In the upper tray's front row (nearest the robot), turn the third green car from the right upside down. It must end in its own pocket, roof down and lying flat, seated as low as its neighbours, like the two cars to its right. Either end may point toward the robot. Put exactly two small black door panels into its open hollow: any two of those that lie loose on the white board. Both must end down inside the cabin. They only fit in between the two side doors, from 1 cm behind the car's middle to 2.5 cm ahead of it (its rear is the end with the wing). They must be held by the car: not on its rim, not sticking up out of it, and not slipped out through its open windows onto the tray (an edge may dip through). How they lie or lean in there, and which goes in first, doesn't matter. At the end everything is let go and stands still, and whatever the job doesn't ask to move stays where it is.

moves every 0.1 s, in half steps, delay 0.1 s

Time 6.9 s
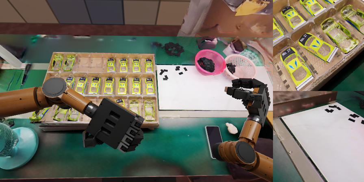C565 R617642318440554558421453462073e654643213 L489639263510598518599489505053e367599279

R420474559509478551500e508494557
R422470555507480551500e508492559
R423466551505480552500e508490559
R425462547502482556500e508486559
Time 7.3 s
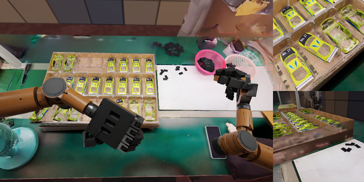C565 R600637330415521549452430448073e656642226 L489639263510598518599489505053e367599279

R429460544500484558500e508484561
R433458540498484558500e510480559
R441456538494486560500e510476559
R448456537490488562500e508474561
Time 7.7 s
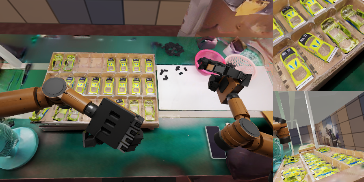C565 R585628339410480538495416445073e657638238 L489639263510598518599489505053e367599279

R452458533486490561500e508472559
R460462532482494561500e508468557
R466466530480496559500e509466555
R472470528476496557500e511464553
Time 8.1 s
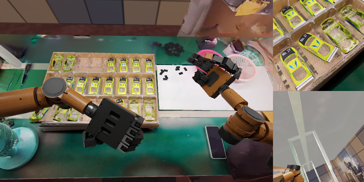C565 R575620346427444539539419457073e659632251 L489639263510598518599489505053e367599279

R478474529472500556500e511462551
R482480527470504556500e509460549
R485488523469504552500e511458543
R491494519465506550500e512458539
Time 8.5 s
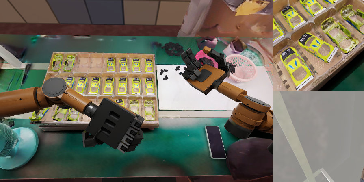C565 R571616352457428555571436473073e661623261 L489639263510598518599489505053e367599279

R495498516463508548500e512458537
R495504512461508546500e512456533
R498510506459510544500e512456531
R498512500457514539500e510456529
